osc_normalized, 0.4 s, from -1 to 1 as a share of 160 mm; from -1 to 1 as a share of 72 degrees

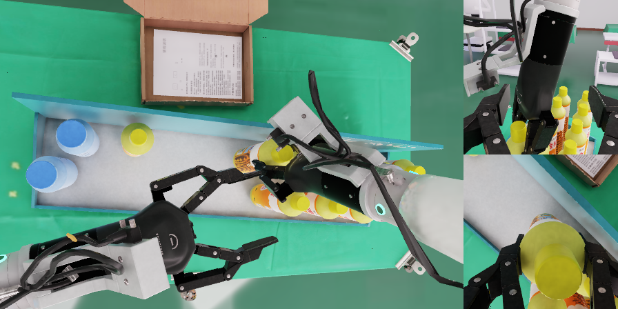R 479 -54 268, 20 15 -97, 63 -78 0, 48. L 413 22 447, 22 -98 0, -98 -22 -1, 75. Camera 464 180 889, 2 -26 -96, -3 -96 26

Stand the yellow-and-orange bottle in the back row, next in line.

[-0.007, -0.016, -0.242, 0.016, -0.018, -0.035, 0.41, -0.006, -0.003, -0.006, 0.000, 0.000, 0.000, -0.41]
